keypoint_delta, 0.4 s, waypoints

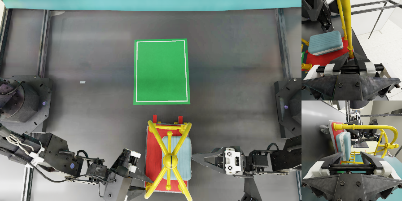R 97 559 -23, -99 10 4, -10 -100 0, 62. L -31 598 -99, 83 50 -26, -30 -1 -95, 15. Camera 680, -4 97 23, 100 4 0

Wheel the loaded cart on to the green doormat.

R476502499500505499499496499 L500500500504500514496500486
